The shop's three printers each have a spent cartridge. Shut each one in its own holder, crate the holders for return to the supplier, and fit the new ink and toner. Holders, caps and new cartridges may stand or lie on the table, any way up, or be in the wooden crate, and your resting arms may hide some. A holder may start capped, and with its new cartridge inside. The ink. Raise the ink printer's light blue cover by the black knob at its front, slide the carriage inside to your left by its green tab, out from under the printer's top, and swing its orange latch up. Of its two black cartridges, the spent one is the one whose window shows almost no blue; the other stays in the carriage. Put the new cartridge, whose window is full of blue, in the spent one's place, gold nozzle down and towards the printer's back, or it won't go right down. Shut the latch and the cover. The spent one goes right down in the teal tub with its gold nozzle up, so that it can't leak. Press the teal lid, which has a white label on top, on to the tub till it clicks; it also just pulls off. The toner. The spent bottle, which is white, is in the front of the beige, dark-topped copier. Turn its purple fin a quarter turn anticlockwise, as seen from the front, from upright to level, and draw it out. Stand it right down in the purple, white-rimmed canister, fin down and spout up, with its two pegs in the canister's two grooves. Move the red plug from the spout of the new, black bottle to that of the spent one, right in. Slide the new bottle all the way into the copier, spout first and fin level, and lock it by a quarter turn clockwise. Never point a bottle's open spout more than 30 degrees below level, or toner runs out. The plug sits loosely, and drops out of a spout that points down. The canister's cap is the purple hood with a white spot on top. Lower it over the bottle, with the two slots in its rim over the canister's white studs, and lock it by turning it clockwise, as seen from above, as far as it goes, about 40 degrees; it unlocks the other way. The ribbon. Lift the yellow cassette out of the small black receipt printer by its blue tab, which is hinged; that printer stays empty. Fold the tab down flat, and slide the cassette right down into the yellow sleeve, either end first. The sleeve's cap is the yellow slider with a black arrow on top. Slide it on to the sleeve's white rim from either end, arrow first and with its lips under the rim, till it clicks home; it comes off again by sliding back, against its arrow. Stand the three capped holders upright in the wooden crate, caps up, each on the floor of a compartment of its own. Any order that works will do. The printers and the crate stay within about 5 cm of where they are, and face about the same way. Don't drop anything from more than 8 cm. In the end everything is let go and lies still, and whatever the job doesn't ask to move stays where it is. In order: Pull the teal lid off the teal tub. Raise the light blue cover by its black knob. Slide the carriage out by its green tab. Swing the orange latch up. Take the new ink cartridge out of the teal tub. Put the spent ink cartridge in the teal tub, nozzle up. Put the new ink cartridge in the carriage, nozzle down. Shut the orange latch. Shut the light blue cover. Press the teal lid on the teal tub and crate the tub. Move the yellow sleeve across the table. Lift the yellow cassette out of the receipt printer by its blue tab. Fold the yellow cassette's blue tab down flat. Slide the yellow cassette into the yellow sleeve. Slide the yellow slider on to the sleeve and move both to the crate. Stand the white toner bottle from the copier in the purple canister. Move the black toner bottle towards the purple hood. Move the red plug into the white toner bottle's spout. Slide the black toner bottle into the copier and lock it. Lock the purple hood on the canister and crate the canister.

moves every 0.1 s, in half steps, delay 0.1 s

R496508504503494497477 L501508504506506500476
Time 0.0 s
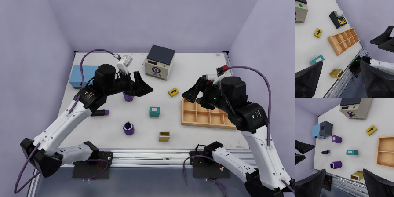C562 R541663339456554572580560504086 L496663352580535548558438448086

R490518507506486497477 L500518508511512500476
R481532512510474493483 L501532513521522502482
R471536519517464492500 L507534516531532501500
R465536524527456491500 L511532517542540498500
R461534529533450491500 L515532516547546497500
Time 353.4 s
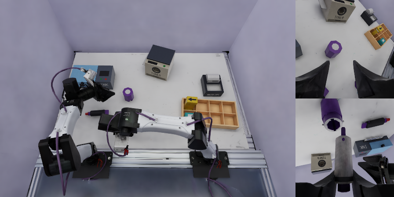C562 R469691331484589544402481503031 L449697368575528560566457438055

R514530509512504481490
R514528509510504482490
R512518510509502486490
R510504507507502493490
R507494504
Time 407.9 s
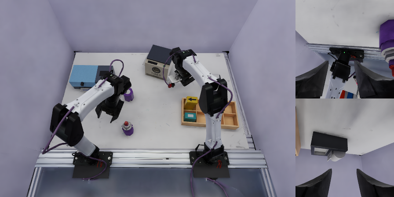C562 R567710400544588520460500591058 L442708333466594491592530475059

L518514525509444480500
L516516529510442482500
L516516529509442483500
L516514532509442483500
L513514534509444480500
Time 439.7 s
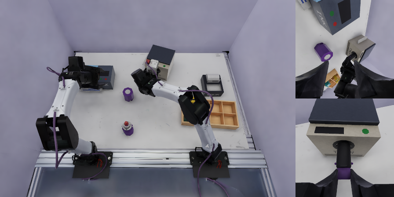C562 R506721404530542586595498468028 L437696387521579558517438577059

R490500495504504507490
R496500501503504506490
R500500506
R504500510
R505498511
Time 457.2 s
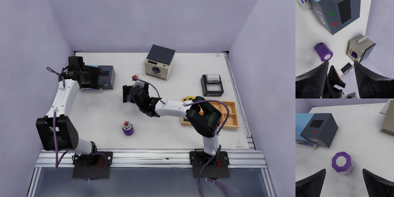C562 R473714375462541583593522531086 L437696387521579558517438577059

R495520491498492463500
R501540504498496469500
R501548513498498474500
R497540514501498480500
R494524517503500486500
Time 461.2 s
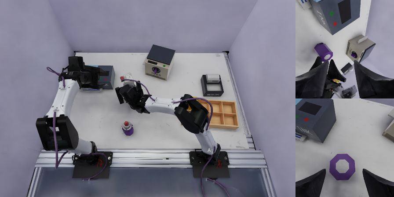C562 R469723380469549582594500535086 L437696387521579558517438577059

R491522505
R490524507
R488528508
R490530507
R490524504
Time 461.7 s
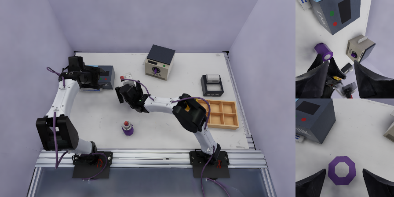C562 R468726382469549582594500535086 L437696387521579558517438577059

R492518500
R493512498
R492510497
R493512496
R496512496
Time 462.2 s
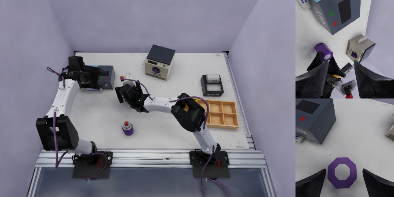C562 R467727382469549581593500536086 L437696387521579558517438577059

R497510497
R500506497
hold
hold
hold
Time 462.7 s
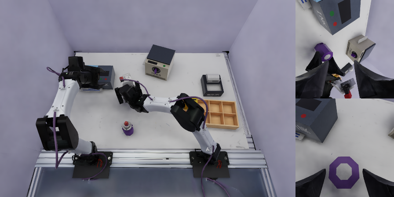C562 R467728382467550580593500538086 L437696387521579558517438577059

R503502500500502500460
R503502500500502500460
R503502500500502500460
R501502499500502500460
R501502499500502500460
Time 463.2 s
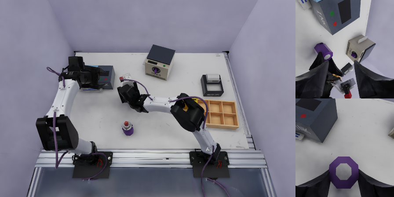C562 R467728382467550580593500538058 L437696387521579558517438577059

R503502500500502500460
R503482500
R503462500
R499438490500496500490
R495412480500490500490
R493388460501476501490
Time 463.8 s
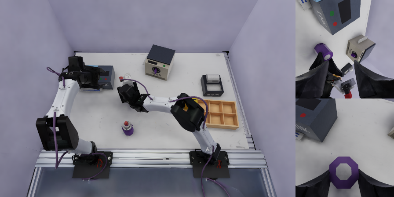C562 R467728382468552580593499538058 L437696387521579558517438577059

R492362442501460504490
R489350428504448507490
R491360412503442506490
R494390401503438500490
R496418394499434496490
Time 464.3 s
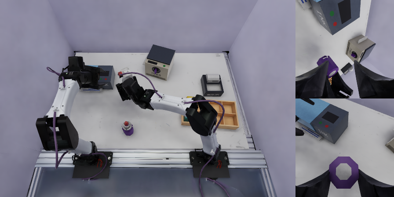C562 R466707375452549573584501555058 L437696387521579558517438577059

R498432390499432493490
R500430390499432493490
R500430390500432497490
R501432387501430499490
R502444385501430499490
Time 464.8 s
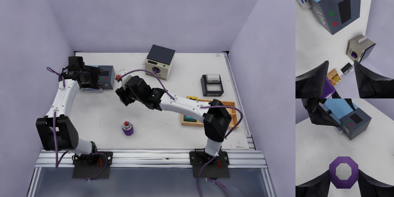C562 R466696361431550552561500579058 L437696387521579558517438577059

R503456384500430497490
R505466383500430497490
R506470381500430497490
R506470381499430499490
R508466380500430500490
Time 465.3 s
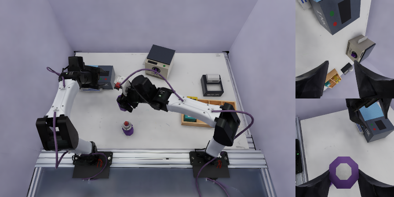C562 R465689345417551523527499596058 L437696387521579558517438577059

R509476384499432501490
R509482390498436504490
R512500417498450507490
R513518441496464507490
R514518457494476505490
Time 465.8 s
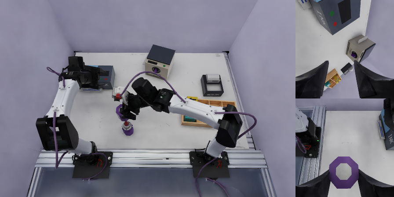C562 R466691333415553500500501600058 L437696387521579558517438577059

R505510473494482508490
R498502483493486510490
R496504490491488511490
R499506490491490508490
R498512489490490507490
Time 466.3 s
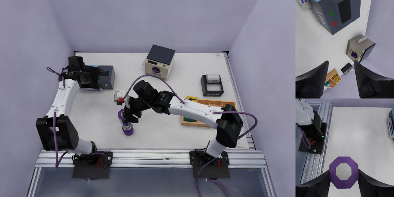C562 R467695331415552493494505600058 L437696387521579558517438577059

R498516486490490504490
R498520486487492504490
R499522487487492504490
R499520487486492502490
R502522487487492501490
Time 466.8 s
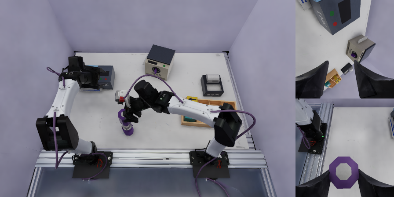C562 R466697331414550490493507600058 L437696387521579558517438577059

R502520487489494500490
R503520486490494498490
R505520487492496497490
R505520487492496497490
R505520487494496497490
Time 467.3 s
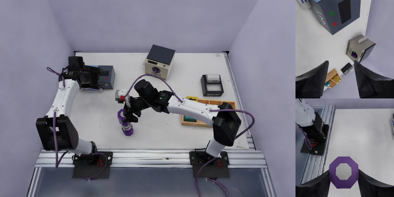C562 R466697331413549488492509599058 L437696387521579558517438577059

R506520489494496497490
R506520489494496497490
R507520490495498494490
R509520492495500494490
R507520493496500493490
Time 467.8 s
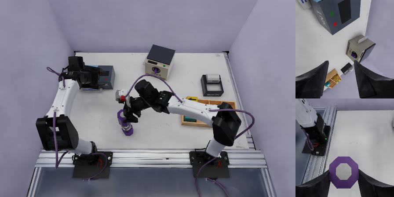C562 R465697331413547486490511599058 L437696387521579558517438577059

R507518493496500493490
R509518495497500491490
R500492500
R493468504507500507490
R490464507507500510490
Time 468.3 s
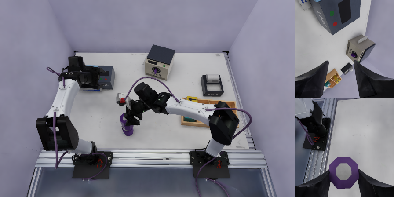C562 R468705329417553484491516598058 L437696387521579558517438577059

R491464508507500510490
R491464508507500510490
R491464505507500510490
R491466505507500510490
R494474503505500509490
R496482504503500506490
R494492503
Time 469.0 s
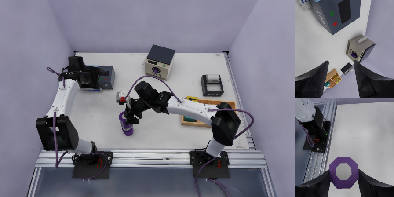C562 R467701330415550485491514599058 L437696387521579558517438577059

R496500501
R497504500
R499508499
R500508500
R500508497
R500508497 L503504492500506503500
R500508497 L505510485498514504500
R501508499 L509518472498528510500
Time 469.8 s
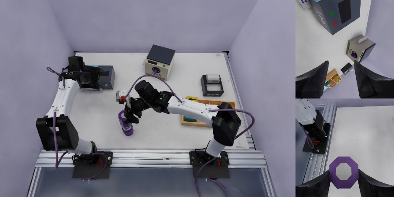C562 R467699330414549486491512599058 L437696387521579558518438577059

R501508499 L514526459497538511500
R500508497 L517534445495548513500
R500508497 L520538437495554513500
R500508497 L520536431497558514500
R501508499 L522532430500562511500
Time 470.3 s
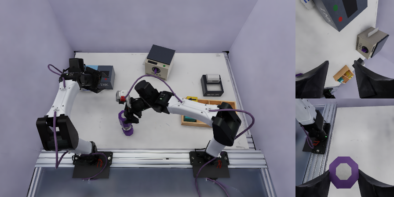C562 R467699330414549486491512599058 L439700382527581553538441571059

R501508499 L522528430501562510500
R500508497 L521528428503564509500
R500508497 L521528428504564507500
R500506497 L521526428505564506500
L519524430507564504523
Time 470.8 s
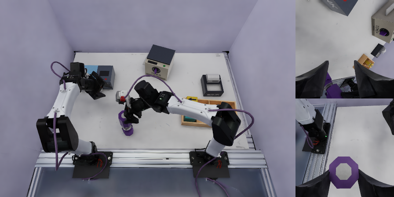C562 R467700330414549486491513599058 L442705372536582543564444553059

L519522430508564503523
L518520431510564499517
L518518431511562498500
L519516433511562495500
L522514433514562495500
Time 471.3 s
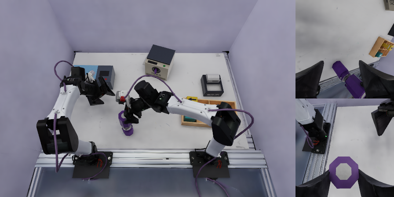C562 R467700330414549486491513599058 L444709362546582534580445525082

L522512436514562492500
L520512434516562491500
L522510436519562488500
L522510436520560486500
L524510438522558482500
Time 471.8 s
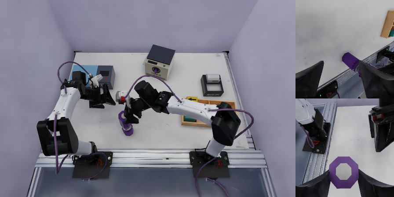C562 R467700330414549486491513599058 L445712354556579525582444492082

L524510441523558481500
L524514444525556480500
L526518446526554478500
L527518447528552477500
L528518448529552475500
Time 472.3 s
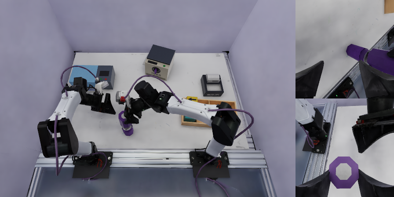C562 R467700330414550485491513599058 L447716346566573516572444459082

L528514451533550474500
L530512453535548473500
L531510454535546470500
L532508456536544469500
L534504457538540467500
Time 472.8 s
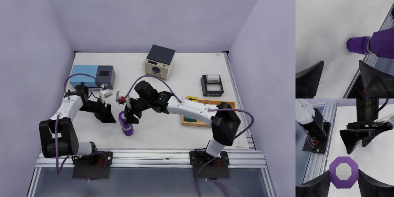C562 R467700330414550485491513599058 L450722340575565510552450430082

L535504459539538466500
L537502460541536464500
L538498462544534465500
L538494462544530465500
L538492464542526463500
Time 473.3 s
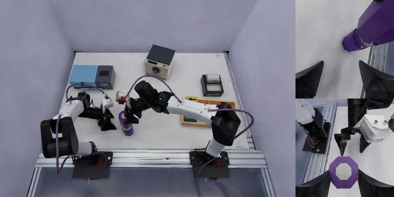C562 R467700330414550485491513599058 L453725334584554505528466410082

L530486474532518467500
L529484478531514468500
L528482477526512470500
L528486471524510470500
L528484471524510470500
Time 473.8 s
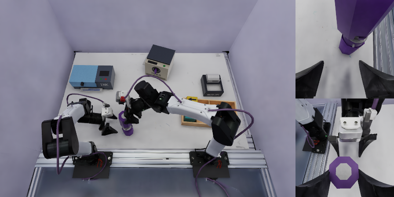C562 R467700330414550485491513599058 L456727331590544505512487402082

L529482473524508470500
L529482473524508470500
L525482477514504474500
L520480481503500477500
L516480485496496481500
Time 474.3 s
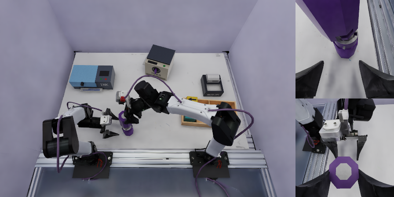C562 R467700330414550485491513599058 L459727328593535505503505400082

L515482483489496483500
L512482483488496484500
L513482485488496484500
L512484486488494487500
L509488489489496488500
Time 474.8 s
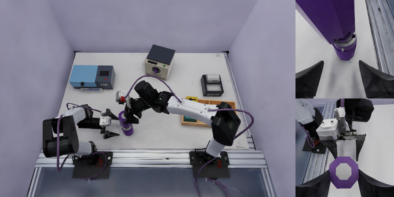C562 R467700330414550485491513599058 L460726328595532505503506400082

L506494492492496494500
L503496497
hold
hold
hold
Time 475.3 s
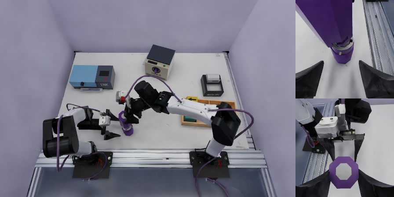C562 R467700330414550485491513599058 L461724326596528506506501400082

hold
L497502503
L497502503
L497502503
hold
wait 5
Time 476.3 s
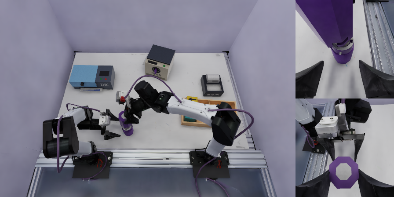C562 R467700330414550485491513599058 L461724326596528506506501400082

hold
R500502494501504501490
R499504490501508501490
R500504492501510501490
R499494493503516503490
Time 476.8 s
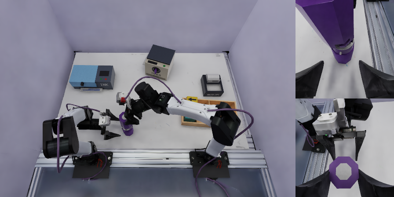C562 R467703329415551485492515599058 L461724326596528506506502400082

R497484497507522507490
R497480500507522507490
R499484501507522507490
R497488503505520506490
R498490504505518506490
